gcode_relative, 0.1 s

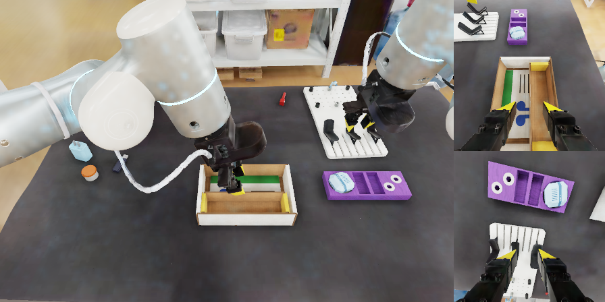R 692 -279 105, 25 5 -97, -18 98 0, 35. L 539 14 83, -2 -32 -95, -100 5 1, 44. Camera 173 35 595, 67 0 -75, -1 -100 -1

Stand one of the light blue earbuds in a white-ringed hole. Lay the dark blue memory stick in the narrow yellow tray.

T1 G91 G1 X6.1 Y-3.9 Z-0.6 A0.1 B0.0 C-0.4 S36.0
T2 G91 G1 X4.0 Y5.7 Z1.9 A0.1 B-0.1 C0.4 S74.3
